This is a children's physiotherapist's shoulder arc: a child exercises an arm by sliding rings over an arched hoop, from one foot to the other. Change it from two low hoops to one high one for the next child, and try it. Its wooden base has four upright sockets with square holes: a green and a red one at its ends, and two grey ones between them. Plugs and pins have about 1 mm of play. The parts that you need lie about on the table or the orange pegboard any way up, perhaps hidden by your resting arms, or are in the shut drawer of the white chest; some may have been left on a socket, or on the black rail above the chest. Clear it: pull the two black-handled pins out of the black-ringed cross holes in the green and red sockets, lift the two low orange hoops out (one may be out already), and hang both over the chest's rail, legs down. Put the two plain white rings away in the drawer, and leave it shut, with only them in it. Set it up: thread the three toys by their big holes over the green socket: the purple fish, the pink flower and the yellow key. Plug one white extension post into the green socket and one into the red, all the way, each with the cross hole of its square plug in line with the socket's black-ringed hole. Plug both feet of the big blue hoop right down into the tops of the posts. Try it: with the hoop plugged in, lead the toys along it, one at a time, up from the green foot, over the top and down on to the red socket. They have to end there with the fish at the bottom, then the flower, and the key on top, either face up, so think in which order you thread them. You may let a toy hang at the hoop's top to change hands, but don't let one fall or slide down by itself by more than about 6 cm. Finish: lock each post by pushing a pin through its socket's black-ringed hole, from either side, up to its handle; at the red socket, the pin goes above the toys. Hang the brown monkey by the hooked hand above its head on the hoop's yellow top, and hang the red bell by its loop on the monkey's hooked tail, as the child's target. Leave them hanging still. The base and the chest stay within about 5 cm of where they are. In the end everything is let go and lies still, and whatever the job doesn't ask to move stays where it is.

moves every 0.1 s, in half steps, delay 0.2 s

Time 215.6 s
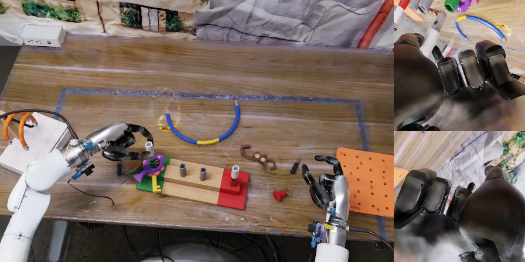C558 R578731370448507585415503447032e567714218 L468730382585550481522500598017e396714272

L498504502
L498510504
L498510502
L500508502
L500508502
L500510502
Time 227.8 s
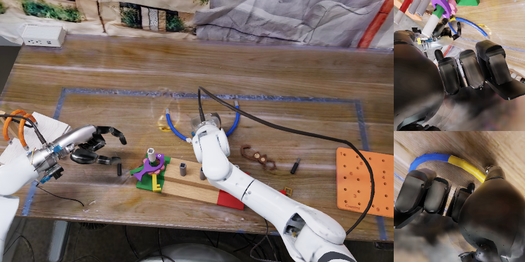C558 R504771411500600501492500400032e563701310 L448730380585549482521499598042e390709272

hold
hold
hold
R500502500500500500480
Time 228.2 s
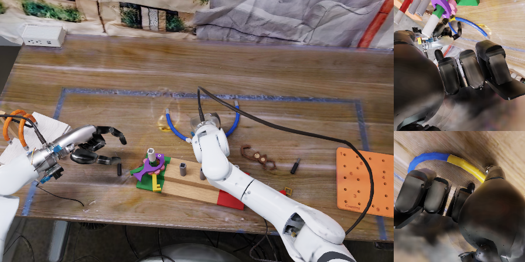C558 R504771411500600500492500400032e562701310 L448730380585549482521499598042e390709272

R500502500500500500480
R500502500500500500492
hold
hold
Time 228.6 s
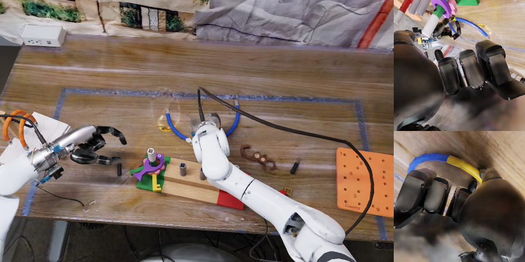C558 R504771411500600500492500400013e562701310 L448730380585549482521499598042e390709272

hold
hold
R500502500500500500486
R500504500500500500486
R500502500500500500494
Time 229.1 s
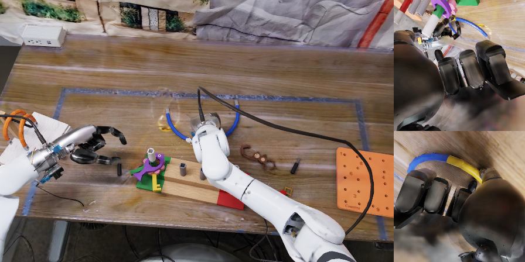C558 R504771411500600500492500400009e562701310 L448730380585549482521499598042e390709272

R500502498500500500494
R500502498500500500494
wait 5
R498486498500500498494
R494470498502498496494
R478454502505490490494
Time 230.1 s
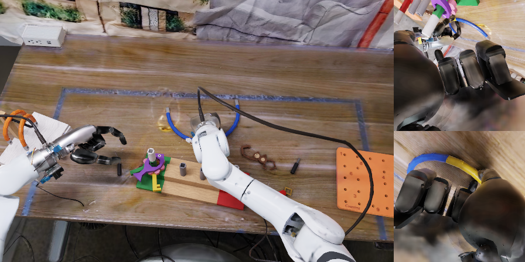C558 R504771411500600500492500400009e562700311 L448730380585549482521499598042e390709272

R468442507509484483494
R458444507512480475494
R452450504512476471494
R456458504510474469494
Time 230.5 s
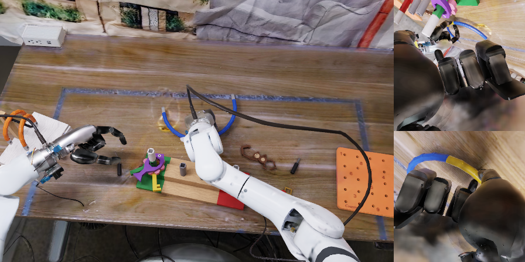C558 R500762411512599504501504400009e561697314 L448730380585549482521499598042e390709272

R470460506510476469494
R481458510511476467494
R483458507509476467494
R489460509509476467494
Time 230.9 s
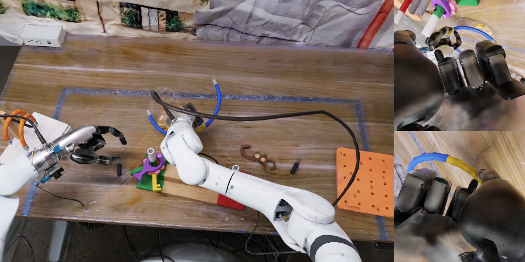C558 R493755410531594514519508402009e557692319 L448730380585549482521499598042e390709272

R493458511509476467494
R497460510509476467494
R497458510510476469494
R501458510508476469494
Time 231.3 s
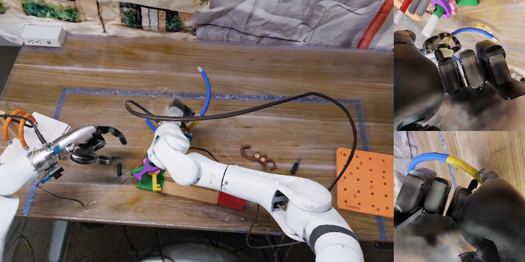C558 R492749411549584524536506407009e556686323 L448730380585549482521499598042e390709272

R505458510507476467494e504452526
R511458511507476467494e508448525
R511458509507476465494
R513458507507476467494
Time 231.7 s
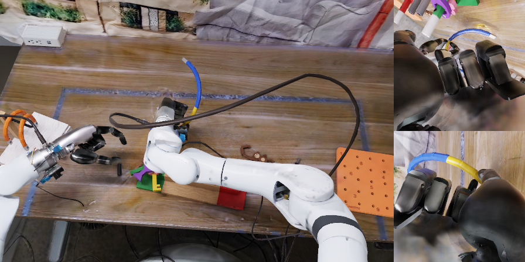C558 R492743412560571537552500415009e556679327 L448730380585549482521499598042e390709272

R513458507507476467494
R517458507505476467494
R517458507505476467494
R517458507505476467494
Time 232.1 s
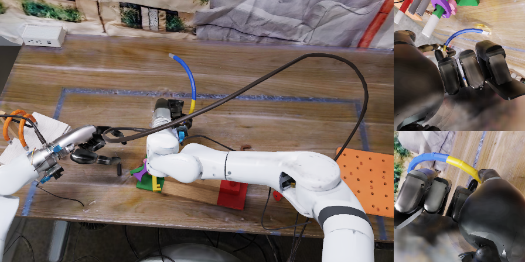C558 R495737412568555549564489424009e559671330 L448730380585549482521499598042e390709272

R514458505505476467494
R514458503505474467494
R514456501506474469494e515436511
R516456499504474470494e513434511
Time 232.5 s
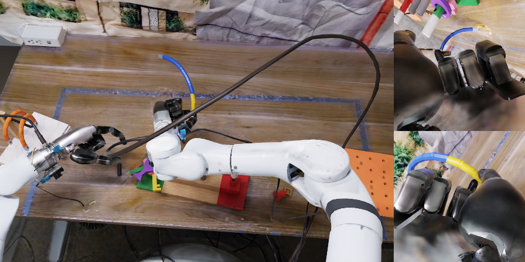C558 R497730412569538562572475436009e561662332 L448730380585549482521499598042e390709272

R518456499503474468494
R518458497503476468494
R514458495503476468494
R511456491503474468494
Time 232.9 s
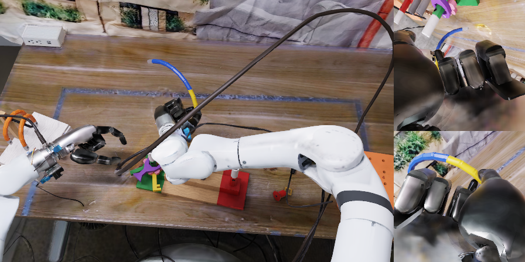C558 R501724410563523574575459448009e564651333 L448730380585549482521499598042e390709272

R511454489501474468494
R511456485502474470494
R511454485502474470494
R510456479501474468494
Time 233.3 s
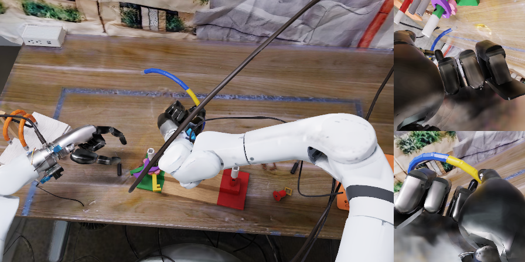C558 R503717407553510584573443462009e566641333 L448730380585549482521499598042e390709272

R506454477501476468494
R504454472499476468494e493428491
R503454466497476468494e491426489
R501452460497476466494
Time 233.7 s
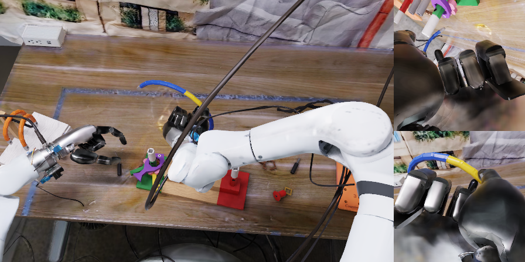C558 R504711402539502592564427474009e567630332 L448730380585549482521499598042e390709272

R498452454497478466494
R496452446495482464494
R493454442493486466494
R489462467498490480494
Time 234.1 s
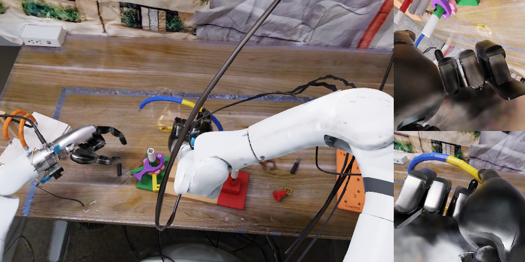C558 R506704392526499597547413487009e564618330 L448730380585549482521499598042e390709272

R490466473499494484494
R495474464495498482494
R489472467497496482494
R490472477499496486494
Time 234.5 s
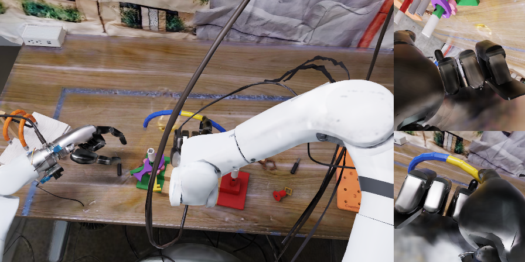C558 R505700383522501597534406493009e558610328 L448730380585549482521499598042e390709272

R493480487499498492494
R495482490500500494494
R497486490500500494494
R495486490500500494494
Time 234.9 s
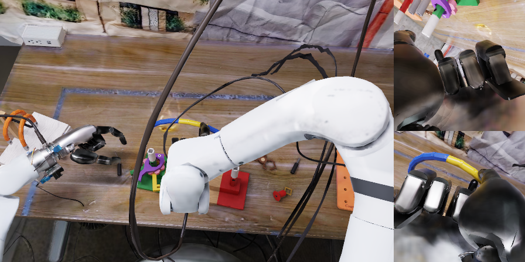C558 R505698379521502598527404496009e552605326 L448730380585549482521499598042e390709272

R495486490500500494494
R495484490
R495484490500500496494
R497488490500500496494e479476486
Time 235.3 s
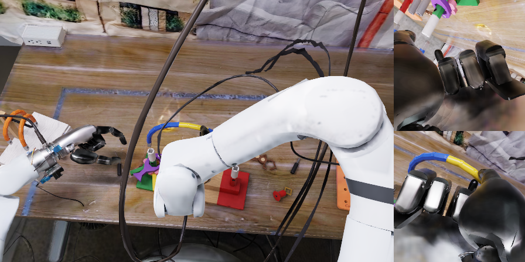C558 R505697376522503598523403497009e549603325 L448730380585549482521499598042e390709272

R496490496e483482487
R498490504
R500496502
hold
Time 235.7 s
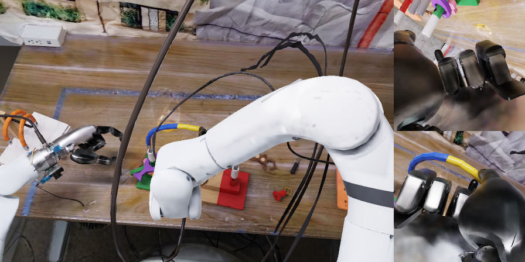C558 R504695375522503598521402498009e547600323 L448730380585549482521499598042e390709272

R500496502
R500496502
R500496502
R500496502
R500496502
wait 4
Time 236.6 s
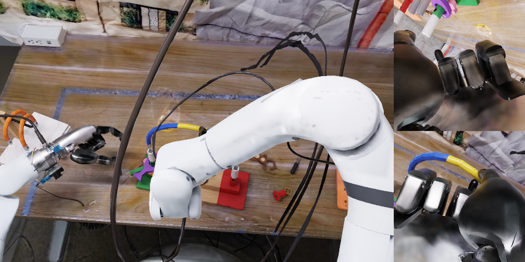C558 R504695375522502598521402498009e546600323 L448730380585549482521499598042e390709272

R500504496498500498494
R500510494498502496494
R498508494
R498504498
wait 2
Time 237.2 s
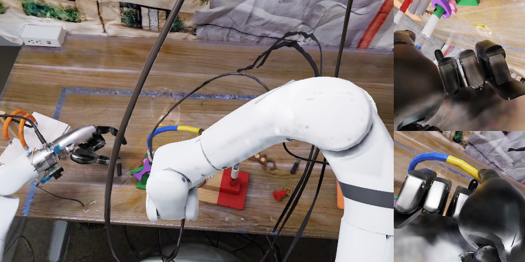C558 R504696374522503597519402498009e545600323 L448730380585549482521499598042e390709272

hold
R500504500
R500506500
R500510500
R500510500
R500510500
R498510500
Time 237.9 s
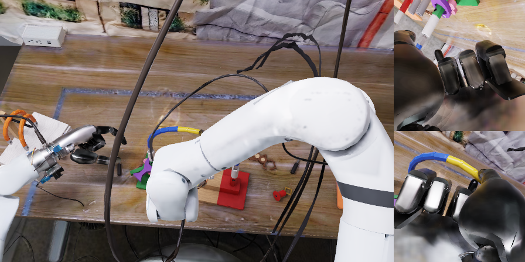C558 R504698373523503597519402499009e544601324 L448730380585549482521499598042e390709272

R498514500
R500516500
R500514500
R500512500e492498499
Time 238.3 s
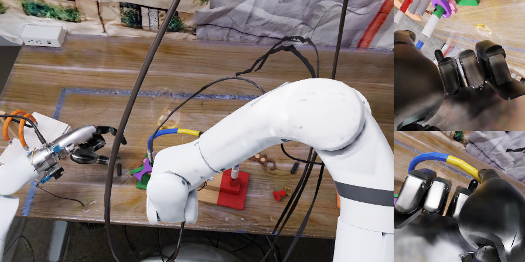C558 R504700373523503597519402498009e543602324 L448730380585549482521499598042e390709272

R498514502e490498497
R500510502
R502512502
R500514500
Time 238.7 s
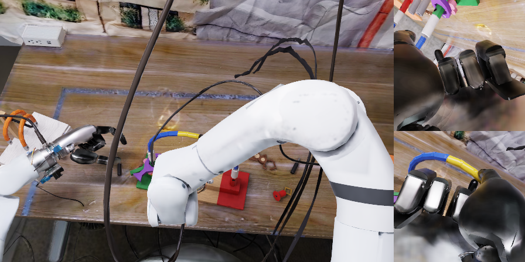C558 R504703373523503597519402499009e542603324 L448730380585549482521499598042e390709272

R500512500
R498504500
R500502500
hold
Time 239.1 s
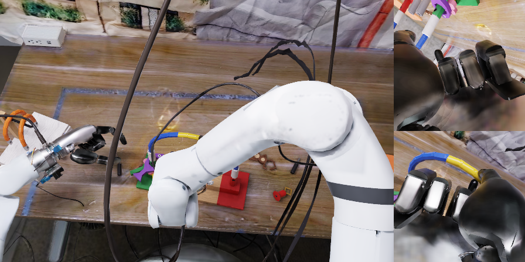C558 R504704374523503597519402498009e541604325 L448730380585549482521499598042e390709272

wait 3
R500502500498500500522
R500502500498500500522
R500502498498500500515
hold
hold
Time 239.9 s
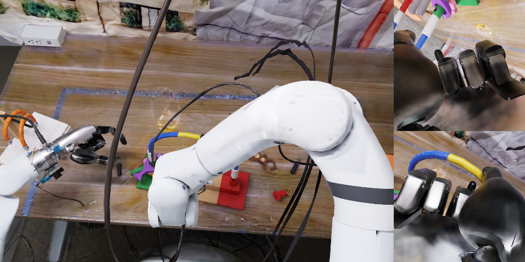C558 R504705373523504597519402499024e541604325 L448730380585549482521499598042e390709272

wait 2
R495484486
R492470473
R485452463496498502500
R481442461492498505500
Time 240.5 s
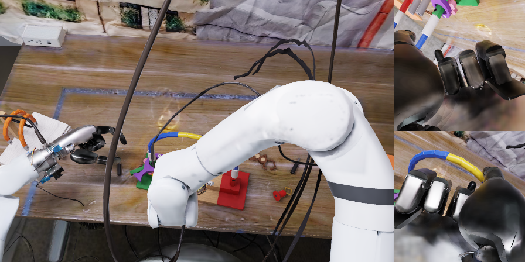C558 R504703371523504597519402500024e542602324 L448730380585549482521499598042e390709272

R479440468483498507507
R478444474473498512507
R480446480469498517505
R478444482470496521500
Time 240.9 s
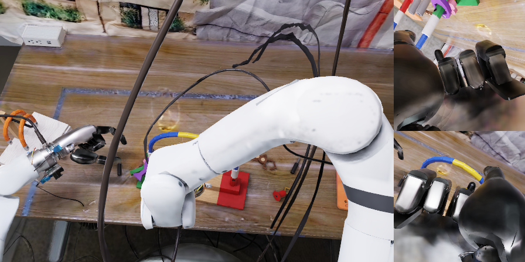C558 R501694363522519596522404514030e549596320 L448730380585549482521499598042e390709272

R482450479470496526500
R486454479472498528500e589504485
R492460481475500532500e591506479
R499458484478500532500
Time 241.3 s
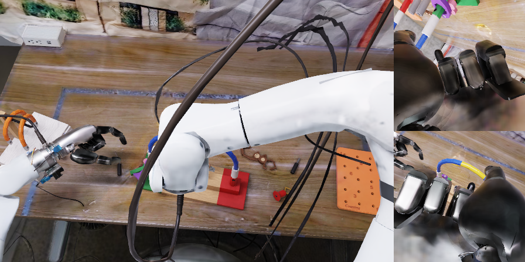C558 R499685359515542589537414534031e565596318 L448730380585549482521499598042e390709272

R509464491481502534500
R511472493481504536500
R520478498483508537500e599534456 L502498498498492500500
R526482502485510537500e594530442 L502496498496484500500
